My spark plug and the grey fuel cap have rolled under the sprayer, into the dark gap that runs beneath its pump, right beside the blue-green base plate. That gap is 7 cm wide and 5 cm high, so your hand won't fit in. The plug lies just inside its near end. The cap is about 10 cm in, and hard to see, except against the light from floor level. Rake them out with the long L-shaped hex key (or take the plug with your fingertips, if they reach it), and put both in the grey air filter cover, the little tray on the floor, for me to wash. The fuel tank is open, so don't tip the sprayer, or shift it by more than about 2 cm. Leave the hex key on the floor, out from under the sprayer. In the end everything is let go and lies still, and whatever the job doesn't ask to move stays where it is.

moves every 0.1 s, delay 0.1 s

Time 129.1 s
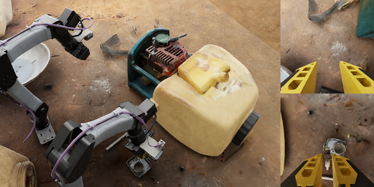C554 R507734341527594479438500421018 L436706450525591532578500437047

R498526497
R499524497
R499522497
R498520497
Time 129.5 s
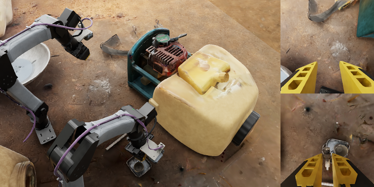C554 R507739341526594479438500422018 L436706450525591532578500437047

R498519497
R497518497
R497518497
R496517496
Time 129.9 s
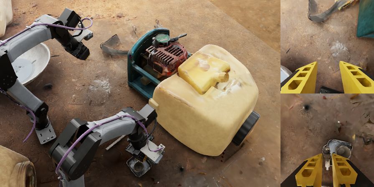C554 R508742341527594479438501422018 L436706450525591532578500437047

R496516496
R496514495
R496513496
R496512495
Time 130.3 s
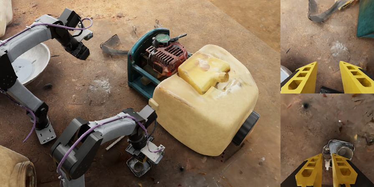C554 R508743341527594480438501422018 L436706450525591532578500437047

R496511495
R495511495
R495511494498500502490
R496509495498500502514
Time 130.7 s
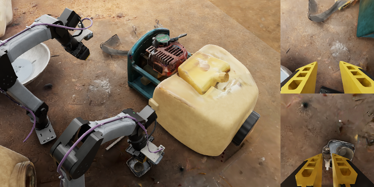C554 R508745341526594479438500422018 L436706450525591532578500437047

R498505498499500501509
R500502500500500500508
R498501499
R498501499
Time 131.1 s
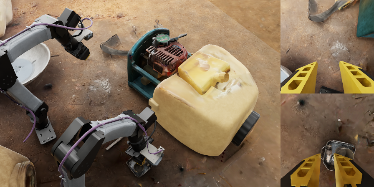C554 R507746340526594478438499422027 L436706450525591532578500437047

R498501499
R498501499
R498501499
R498501499
R498501499
R498501499
R498501499
R498501499
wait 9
R499488498
R499476498
R498458499500500501508
R499441502500500500508
